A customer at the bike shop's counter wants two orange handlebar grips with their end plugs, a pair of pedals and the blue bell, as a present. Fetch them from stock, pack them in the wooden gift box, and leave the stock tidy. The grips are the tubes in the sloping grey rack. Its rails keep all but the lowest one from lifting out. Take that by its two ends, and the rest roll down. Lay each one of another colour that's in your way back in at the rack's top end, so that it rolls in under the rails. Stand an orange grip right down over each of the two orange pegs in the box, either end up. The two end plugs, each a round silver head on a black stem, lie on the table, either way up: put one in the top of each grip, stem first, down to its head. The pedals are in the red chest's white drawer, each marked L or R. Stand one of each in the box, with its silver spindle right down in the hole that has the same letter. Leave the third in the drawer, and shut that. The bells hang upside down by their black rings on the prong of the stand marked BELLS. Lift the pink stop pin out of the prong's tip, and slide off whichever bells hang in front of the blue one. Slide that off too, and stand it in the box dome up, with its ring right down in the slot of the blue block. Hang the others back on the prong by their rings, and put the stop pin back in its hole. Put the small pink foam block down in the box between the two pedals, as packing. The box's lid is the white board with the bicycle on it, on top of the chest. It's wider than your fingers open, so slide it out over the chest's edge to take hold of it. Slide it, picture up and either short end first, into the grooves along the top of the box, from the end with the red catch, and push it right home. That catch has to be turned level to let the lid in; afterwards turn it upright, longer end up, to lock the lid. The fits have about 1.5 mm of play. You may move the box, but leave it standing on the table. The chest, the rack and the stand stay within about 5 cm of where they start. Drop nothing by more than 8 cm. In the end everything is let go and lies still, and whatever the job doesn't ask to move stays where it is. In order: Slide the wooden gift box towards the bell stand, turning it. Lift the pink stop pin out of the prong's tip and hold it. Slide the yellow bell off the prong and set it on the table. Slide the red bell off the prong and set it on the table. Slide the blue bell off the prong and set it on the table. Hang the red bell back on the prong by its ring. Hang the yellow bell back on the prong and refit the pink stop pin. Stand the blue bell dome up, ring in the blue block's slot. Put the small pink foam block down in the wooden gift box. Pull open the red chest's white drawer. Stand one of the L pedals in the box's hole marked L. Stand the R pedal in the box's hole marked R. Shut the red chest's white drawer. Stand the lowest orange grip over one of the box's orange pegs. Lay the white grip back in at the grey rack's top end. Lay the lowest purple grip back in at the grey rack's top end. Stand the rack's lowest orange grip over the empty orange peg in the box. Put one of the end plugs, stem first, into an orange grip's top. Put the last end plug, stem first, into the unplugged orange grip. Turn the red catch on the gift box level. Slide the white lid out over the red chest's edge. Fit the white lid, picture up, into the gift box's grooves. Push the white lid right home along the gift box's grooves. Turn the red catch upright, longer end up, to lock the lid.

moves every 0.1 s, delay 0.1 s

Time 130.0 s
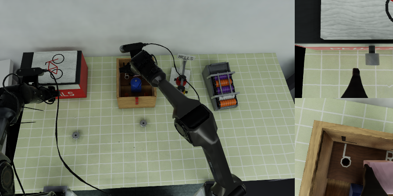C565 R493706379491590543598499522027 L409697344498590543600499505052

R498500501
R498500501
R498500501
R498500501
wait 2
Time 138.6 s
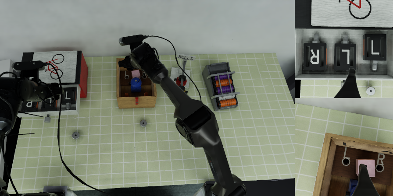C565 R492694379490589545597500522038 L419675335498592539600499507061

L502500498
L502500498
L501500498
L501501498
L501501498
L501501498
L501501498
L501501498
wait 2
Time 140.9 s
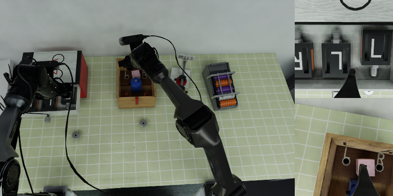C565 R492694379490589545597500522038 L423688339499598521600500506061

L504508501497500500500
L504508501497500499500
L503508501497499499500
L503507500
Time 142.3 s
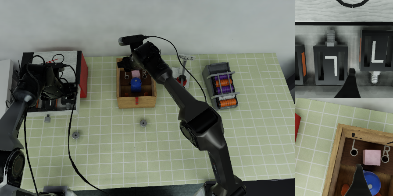C565 R490688372482590540596508526048 L425695340499599515600501506061

R488472466494493511500 L503511502
R488473465494493511500 L504509502
R489473465495492511500 L505507502
R492482476496495508500 L504505502
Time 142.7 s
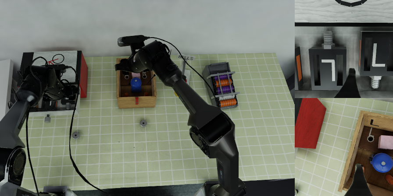C565 R487679363470589534593519531048 L426697340499599515600500506061

R493482477497495508500 L504505501
R493480474497494508500 L504504501
R492476468496493510500 L504504501
R493481477497495508500 L503504501
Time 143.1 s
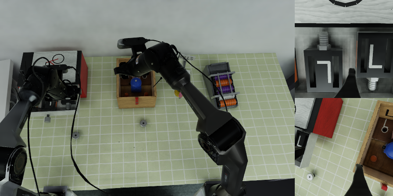C565 R485672354460587528589529536048 L427698340499599515600500506061

R494480476497495508500 L502503501
R494480473497494508500 L502503501
R494476467497493510500 L502503501
R495482476498495508500 L502503501
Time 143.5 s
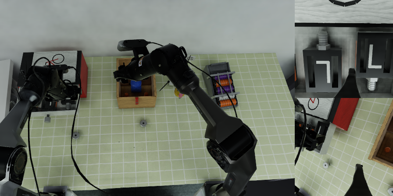C565 R483665345450584522583539540048 L427698340499599515600500506061

R495481475498495508500 L501505501
R495480472498494509500 L501506502
R495476467497493510500 L501507501
R496481476498494508500 L501506501
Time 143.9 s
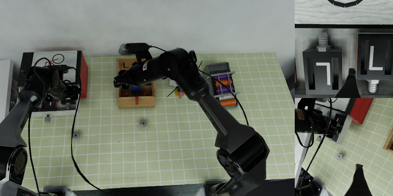C565 R482657335440578516575549544048 L427699341498599516600501506061

R496480475498494508500 L501506501
R497480472498494509500 L501507501
R497477466497493510500 L500509501
R496474463498493512500 L499510501
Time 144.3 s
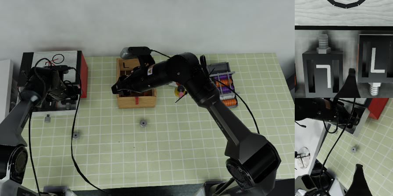C565 R482649326432572510567557547048 L427700341498599516600501506061

R495474462498492512500 L499511500
R495480470499494510500 L500509500
R488492481499496507500 L500507500
R480504489499497505500 L501505499
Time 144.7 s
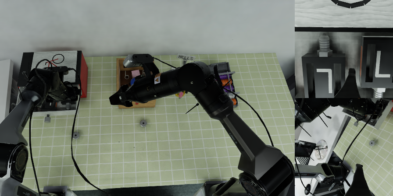C565 R481642315424565504557565550048 L426702342498599516600501506061

R479509497500499503500 L502504499499500499465
R482509503 L502503499499500499465
R489507506 L501503499499500499476
R493506507 L501503499499500499476
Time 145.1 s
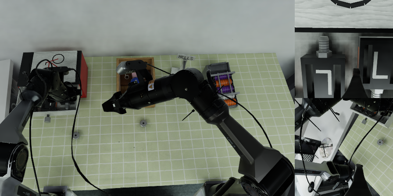C565 R476643310421562501553567552048 L426703342498599516600501506051

R495505507 L501502499499501499476
R496505506 L501502499
R496505506 L501502499
R496505507 L501502499
R496504506 L500493496
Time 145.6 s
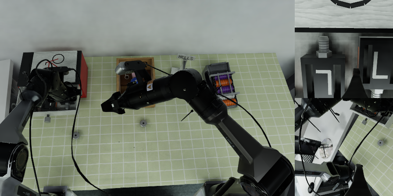C565 R476643310421562501553567552048 L426703342498599516600501506051

R496504506 L499484494
R496504506 L501471490500501498490
R496504507 L503458488501502498490
R496504507 L503463492503502498490
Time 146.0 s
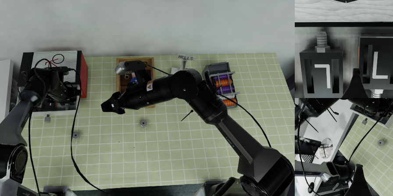C565 R476643310421562501553567552048 L427701340499599514600500505051

R497504506 L512467490506508496490
R497502505 L521470488509513493490
R498501504 L528468484512517492490
R498502504 L531468483514519491490
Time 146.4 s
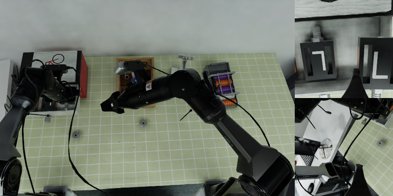C565 R475644311421562501553567552048 L431690336506598519600495496051

R498502504 L531468482516519491490
R498502504 L530468482516519491490
R498502504 L529468481517518491490
R498502504 L528467481518518491490
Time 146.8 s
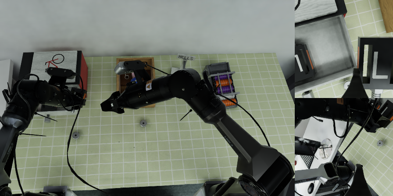C565 R475644311421562501553567552048 L441682330521593530596487474051

R498502504 L526468479519517492490
R498501502 L525468479519517492490
R499500501 L524468478519516492490
L523468477520516492490
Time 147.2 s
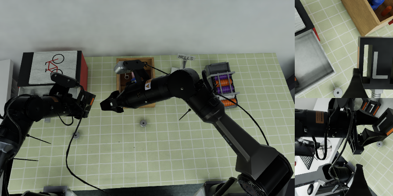C565 R475644312421562501553567552048 L449674324533586539588486455051

L521468476521515493490
L518471477520513493490
L512477484515509495490
L509480486513507495490
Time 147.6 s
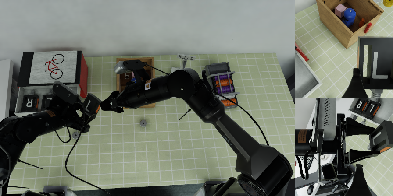C565 R475644312421562502553567552048 L456666316547574548578491438051

L507481488512506496490
L507482488512506496490
L505484491510504497490
L504486492509503497490
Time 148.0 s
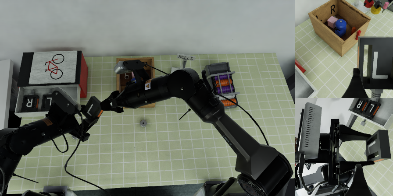C565 R475644312421562501554567552048 L460662312554566552572496430051

L503487493508503497490
L503488493508503497490
L503488494507502497490
L502488495507502497490
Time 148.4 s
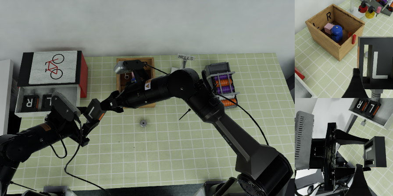C565 R475644312421562501553567552048 L461660309557562554569499427051

L502488495507502497490
L501490496506501498490
L500491498504500498490
L500492500503499499490
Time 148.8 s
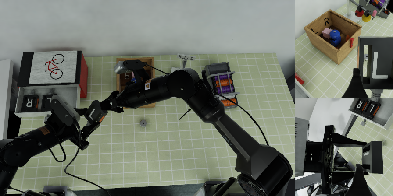C565 R475644312421562502553567552048 L462659308560559555567502425051

L499493500503499499490
L499493500503499499490
L498493501503499499490
L498493501502499499490
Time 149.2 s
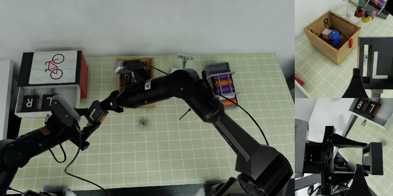C565 R475644312421562502553567551048 L462659307560558555566502425051

L498494501
L498493500
L499493500
L499494500
L499493500
L498493501
L498493501503499499490
L498493500
L499494500
L499494500
L498493501
L498493501
L498493500
L499493500
L499493500
L499493500
L498493501
L498493501
R495506501499500501500 L498493501
R490512501498501502500 L499493500
R486516501 L499493500
R487518501 L499493500
R490515501 L498493501
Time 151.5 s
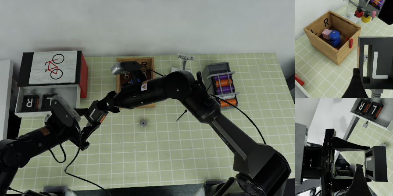C565 R472646312420560502552569550048 L462659307560558555566502425051

R492512500 L498493501
R493510500 L498493501
R493510499 L499493500
R494510499 L499493500
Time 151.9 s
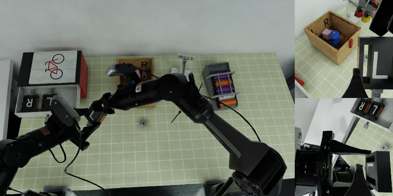C565 R468649312420560502552569550048 L462658307560558555566502425051

R494510499 L499494501
R494510500 L498495501
R496509499 L499495501
R498507499 L499495501
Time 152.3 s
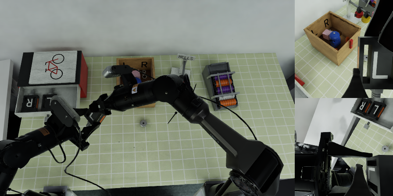C565 R466651312420560502552569550048 L462658307560558555566502425051

R500505499 L499495501
R501505499 L499495501
R501505499 L499495500
R501505499499500500462 L499495501
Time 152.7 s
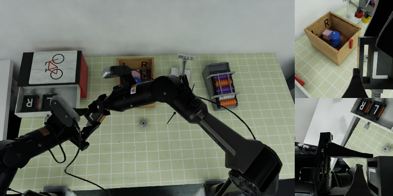C565 R466651312420560502552569550048 L462658307560558555566502425051

R501505499499500500462 L499495501
R501505499500499499475 L499495501
R500502497500499499492 L499496501
R500502497500499499492 L499496501
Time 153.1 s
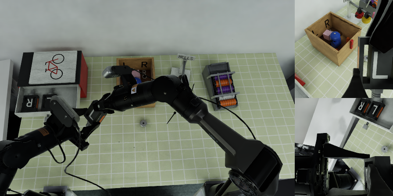C565 R466652313420560502553570549018 L462658307560558555567503425051

R500502497500499500492 L499496501
R500502497 L500496501
R500502497 L500496500
R500502497 L500496500
R500502497 L499496501
R500502497 L499496501
R500502497 L499495501
R500501498 L500495501
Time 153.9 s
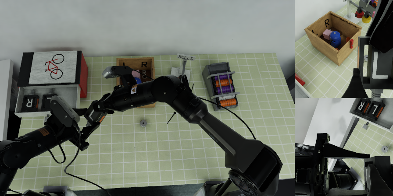C565 R466652313420559502553570549018 L462658307560558555566503425052

R500501498 L500494501
R501500498 L500494501
R501500498 L500494501
R501500498 L500494501
R500501498 L500494501
R500501498 L500494501
R501500498 L500494501
R501500498 L500495501
R500500498 L500495501
R501501498 L500495501
R501501498 L500495501
R501501498 L500495501
R501501498 L500495501
R501500498 L500495501
R500500498 L500495501
L500496501
R501501498 L500496501
R501501498 L500496501
L500496501501499499523
L500496501501499499523
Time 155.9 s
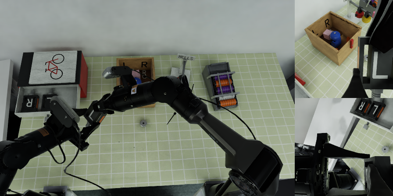C565 R466652313419559502552570549018 L462658307560558556567503425053

L500497501500499499518
R501498501 L499505499
R501498502 L500508498497501502500
R501498502 L500509498497501502500
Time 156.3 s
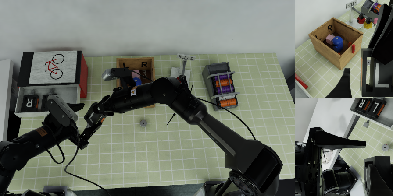C565 R466653312420560501552569549018 L462655308560554558568504427073

R501497502 L500509498497501502500
R501498502 L492503491497501502500
R501497502 L484496485497501502500
R501497502 L474492482495500503500
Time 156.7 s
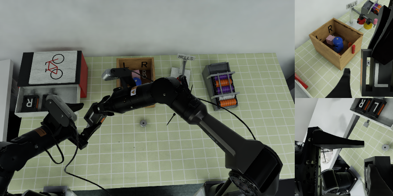C565 R466653312420560501552569549018 L461653307560554559569503427073

R501498502 L469492481493499504500
R508496509501501498490 L470505496488496504489
R515494515503502496490 L473517510485493504489
R515494516503502496490 L481520514486494503494
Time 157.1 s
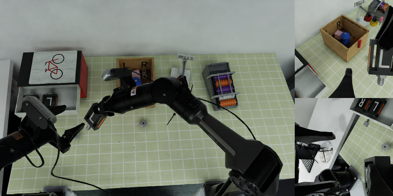C565 R466653312420561500553569550018 L450648305555557561573503432066

R512501528505505493490 L482524517486493503500
R507509537506506491490 L480526517485492504500
R505515545508507489490 L477528519485491504500
R505514537505506491490 L482524514487493504500
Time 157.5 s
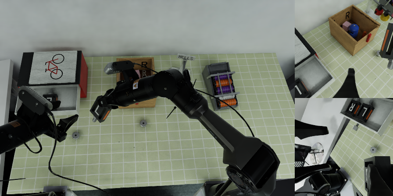C565 R469654319425566506558561553018 L445651311548564560579497439063

R506514538506507491490 L481524514488493504500
R507513540507508491490 L478524516488492504500
R508515546508508490490 L474526519487490504500
R508511538506507492490 L479523513489493503500
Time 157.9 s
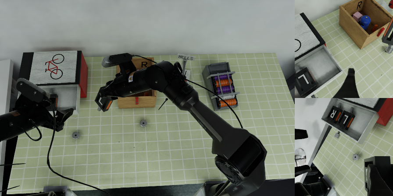C565 R470660329433573514567551554018 L439656316542571557584494446063

R510511539506508492490 L478524513489492503500
R511511541507508491490 L476526514488492504500
R512512547509509490490 L472527516487490504500
R511510538507508493490 L477524511489492504500
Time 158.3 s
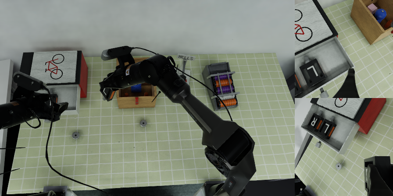C565 R471664340442578523574540554018 L433661322535577554589491455063

R513510539507508493490 L477525510489492504500
R514509542508509492490 L474526512488491504500
R515509548510510491490 L470529514487489504500
R514507539508508493490 L476526509489492503500
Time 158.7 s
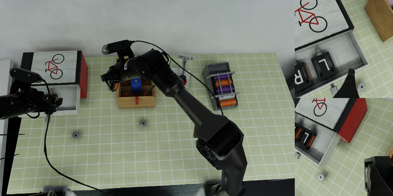C565 R473669351450581532581529552018 L426666327527582550593490465063

R516507539508509493490 L474527508489492504500
R518507542509509492490 L472528509488491504500
R519507547510510491490 L467531511487489505500
R517505536508509493490 L474526506489492504500
